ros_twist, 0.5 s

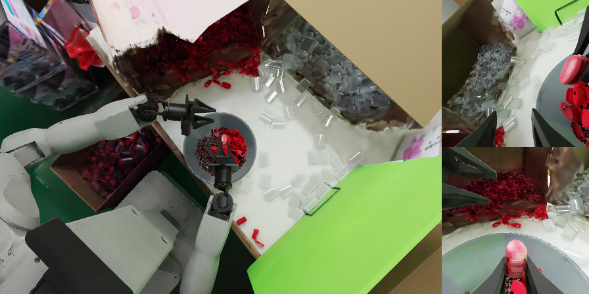R 479 17 175, 73 65 -23, 67 -74 2, 18. L 517 106 220, 62 -75 -23, -67 -36 -65, 36. Camera 385 -68 1225, 7 8 -99, 68 -74 -1

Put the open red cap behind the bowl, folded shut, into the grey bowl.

right_twist: {linear: {x: -0.034, y: 0.003, z: -0.069}, angular: {x: -0.38, y: 0.04, z: 0.10}}
right_gripper: {position: 0.006}
left_twist: {linear: {x: 0.027, y: 0.069, z: -0.064}, angular: {x: -0.14, y: 0.19, z: 0.36}}
left_gripper: {position: 0.037}
